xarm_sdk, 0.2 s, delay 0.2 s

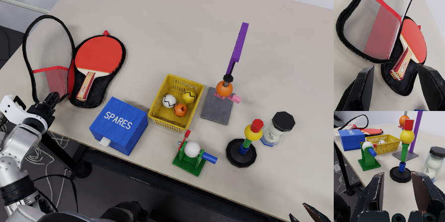R 249 -261 144, 54 84 -11, 84 -53 8, 32. L 264 376 78, 82 36 -45, 57 -43 70, 49. Camera 74 -59 687, 43 21 -88, 44 -90 0
right.set_servo_cartesian([249.0, -261.4, 144.1, 143.7, -82.0, 93.8])
right.set_gripper_position(316)
left.set_servo_cartesian([264.2, 375.5, 78.3, 122.6, -33.9, 94.3])
left.set_gripper_position(494)

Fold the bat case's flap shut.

right.set_servo_cartesian([249.2, -261.2, 144.1, 143.6, -81.9, 93.9])
left.set_servo_cartesian([239.1, 392.6, 53.4, 114.7, -21.1, 110.4])
left.set_gripper_position(503)
